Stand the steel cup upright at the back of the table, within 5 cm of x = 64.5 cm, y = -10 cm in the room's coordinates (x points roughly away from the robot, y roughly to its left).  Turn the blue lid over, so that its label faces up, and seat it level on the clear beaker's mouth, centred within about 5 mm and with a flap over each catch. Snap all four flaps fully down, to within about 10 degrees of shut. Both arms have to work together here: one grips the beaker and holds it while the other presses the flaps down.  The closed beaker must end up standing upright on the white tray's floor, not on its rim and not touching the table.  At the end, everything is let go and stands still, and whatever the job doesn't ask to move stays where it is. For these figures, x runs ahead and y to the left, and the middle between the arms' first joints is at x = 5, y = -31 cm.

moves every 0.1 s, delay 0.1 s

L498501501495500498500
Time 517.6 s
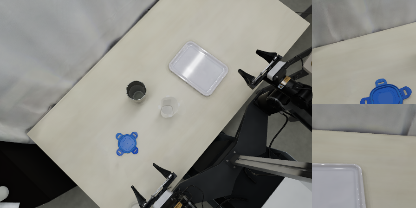C580 R592689326431524568568491573099 L489688217428522566569519570100

L497503502490500497500
L493505504481501494500
L490505506475502492500
L487507508474504489500
L486508510474505488500
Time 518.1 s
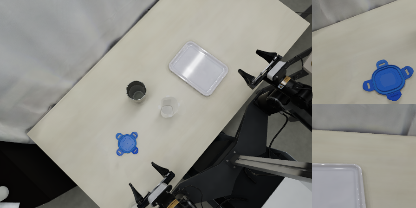C580 R592689326431524568568491573099 L487690218432542560573529563100

L484512512475507487500
L483515514476510486500
L482519518479512484500
L482521520481514483500
L481525521484514482500
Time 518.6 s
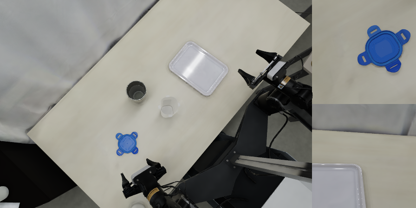C580 R592689326431524568568491573099 L480697223450573546585532542100

L480528520486514482500
L479533521489515481500
L479537520492515481500
L481535519495514483500
L484533516498513484500
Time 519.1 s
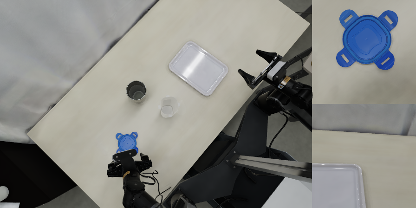C580 R592689326431524568568491573099 L471712231484592536598511517100

L489524512499509488500
L493516509500506491500
L498508506501503495500
L499503504501501497500
L500500502
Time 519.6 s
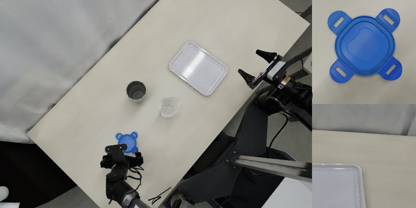C580 R592689326431524568568491573099 L467719234496593536600501509100

L500499502
L500499502
L501499502
hold
hold
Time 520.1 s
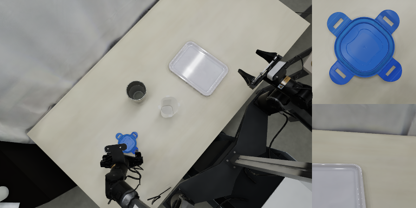C580 R592689326431524568568491573099 L467719235497593536600500509100

hold
hold
hold
L499507507
L498513514
L496524525
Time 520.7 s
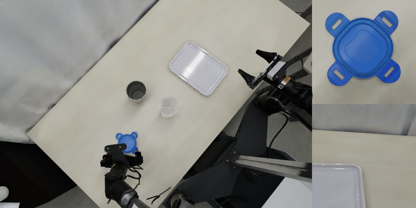C580 R592689326431524568568491573099 L467720235498593536600498509100

L495530534
L495531527
L496530517
L496522508
L498515504
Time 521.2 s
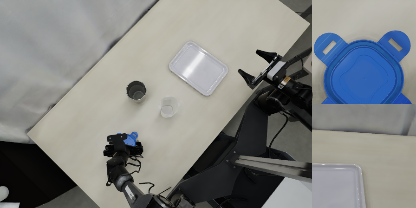C580 R592689326431524568568491573099 L466733245499593537600498510100

L500508501
L502505500
L503503499
L503503499
L504503499
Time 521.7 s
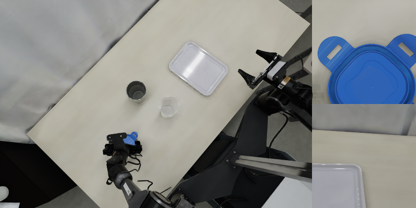C580 R592689326431524568568491573099 L465735245497593537600499510100

L504503499
L503502499
hold
hold
hold
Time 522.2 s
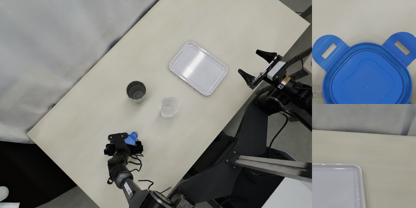C580 R592689326431524568568491573099 L466735245498593536600499509100

L500502500
L500505501
L500508500
L500510500
L500509500
L500508500
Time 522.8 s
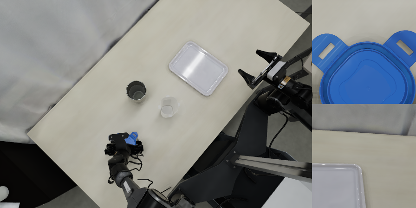C580 R592689326431524568568491573099 L466738245497593536600499509100

L500504501
hold
L501501500500501500494
L500500500500501500494
L500500500500501500488
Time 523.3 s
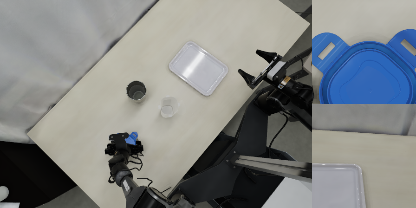C580 R592689326431524568568491573099 L466739245497593536600500509094

L500500500500500500488
L500500500500500500488
L500500500500500500488
L500500500500500500494
L500500500500500500494
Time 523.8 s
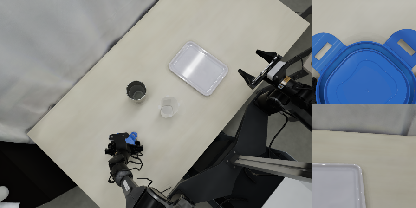C580 R592689326431524568568491573099 L466739245497593536600500509087

R497499498494500502500 L500488500500500500494
R494498495488499504500 L500475500500500500504
R488495490477498507500 L495457500500493504500
R483493487469498509500 L490445501501488508500
R479491483464498510500 L483447505504480513500
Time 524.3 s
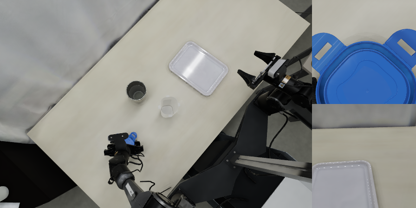C580 R589688324428532561567510574099 L465730244492593535599503514088

R476491481462498511500 L479454508507474516500
R477491481466498509500 L480455515514473517500
R479492483469499507500 L481453520520473517500
R480492483471499505500 L488449525525477515500
R479491483472499504500 L494447529529481512500
